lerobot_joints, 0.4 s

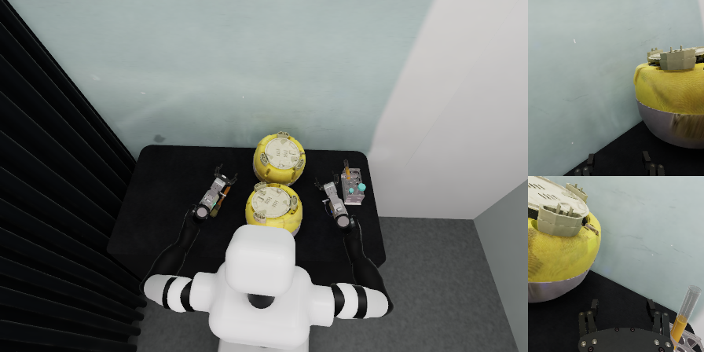R joints 12 35 -25 -80 16 -8 -1, 603 -257 129, 97 25 -6, 26 -89 37, 72. L joints -12 35 26 -82 -16 -7 1, 611 184 134, 93 -38 -4, -36 -85 -37, 72. Camera -179 -13 1346, 53 2 -85, 4 -100 0
{"right_j1.pos": 11.6, "right_j2.pos": 34.6, "right_j3.pos": -25.2, "right_j4.pos": -79.9, "right_j5.pos": 15.8, "right_j6.pos": -8.3, "right_j7.pos": -1.0, "right_grip.pos": 100, "left_j1.pos": -12.4, "left_j2.pos": 35.0, "left_j3.pos": 26.4, "left_j4.pos": -81.5, "left_j5.pos": -16.2, "left_j6.pos": -6.8, "left_j7.pos": 0.5, "left_grip.pos": 100}

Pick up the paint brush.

{"right_j1.pos": 11.6, "right_j2.pos": 34.6, "right_j3.pos": -25.2, "right_j4.pos": -79.9, "right_j5.pos": 15.8, "right_j6.pos": -8.3, "right_j7.pos": -1.0, "right_grip.pos": 100, "left_j1.pos": -10.7, "left_j2.pos": 38.8, "left_j3.pos": 24.2, "left_j4.pos": -93.4, "left_j5.pos": -23.2, "left_j6.pos": 16.7, "left_j7.pos": 0.5, "left_grip.pos": 75}
